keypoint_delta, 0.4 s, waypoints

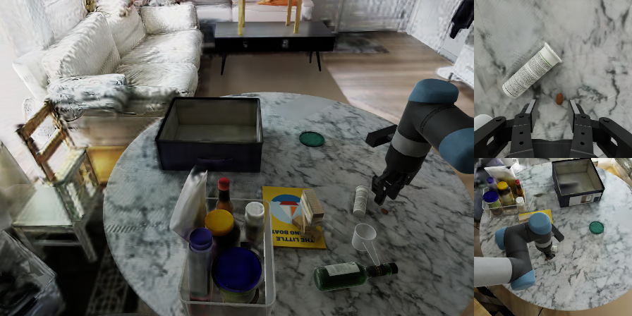R 380 552 537, 0 100 1, 90 0 44, 38. Camera 613, 0 63 78, 100 0 0

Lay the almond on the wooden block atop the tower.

R514511499505501500495501498
